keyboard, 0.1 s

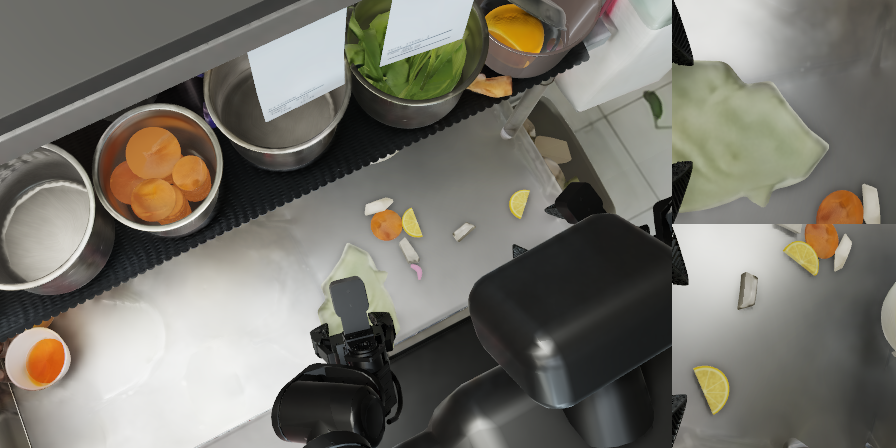R 317 1198 281, -41 83 38, 68 0 73, 79. L 20 1239 134, -11 90 41, 97 1 24, 70. Camera 1273, 0 97 24, 100 0 0

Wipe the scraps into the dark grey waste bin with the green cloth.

L> a1 r4 w1
